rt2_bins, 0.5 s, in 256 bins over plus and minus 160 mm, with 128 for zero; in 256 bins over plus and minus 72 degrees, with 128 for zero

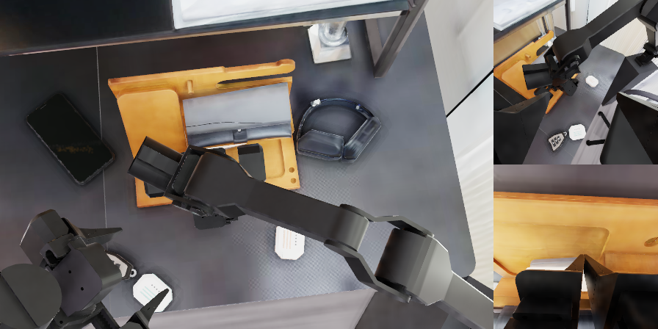R 357 1 27, 47 -2 -88, 4 100 0, 0. L 174 89 292, 36 -66 -65, -87 -50 2, 85. Camera 100 -26 961, 25 -4 -97, -17 -99 0

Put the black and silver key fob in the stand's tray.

0 111 121 140 128 128 128 205 133 139 104 138 127 118 2
